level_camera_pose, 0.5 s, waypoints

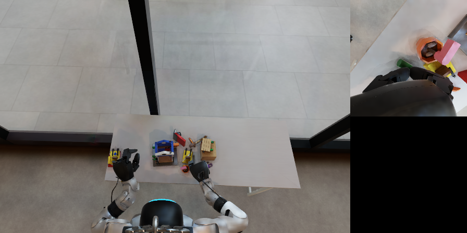R 124 1088 249, -3 95 30, -64 -24 73, 0, tips -18 88 123, -17 92 119, -51 43 53. L -156 892 273, 44 30 84, -34 -82 47, 16, tips 19 70 124, 14 87 123, 47 33 51. Camera 1110, 1 89 45, 100 -2 0
R531772312497595530436476573000t500500500i500500500m500500500 L461723318544530584466418547016t500500500i500500500m500500500

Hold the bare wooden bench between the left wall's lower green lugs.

R531765312498595530435476572000 L461723318544530585466418547021i500499500
